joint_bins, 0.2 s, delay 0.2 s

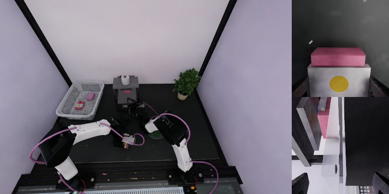R joints 40 121 57 64 10 91, 444 29 149, 87 50 0, 0 0 -100, 63. L joints -47 99 60 -44 9 57, 195 58 29, -5 -19 -98, -97 24 1, 53. Camera -113 -54 847, 65 -4 -76, -4 -100 2

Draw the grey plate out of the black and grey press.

128 128 128 128 128 128 178 129 121 121 128 128 129 131
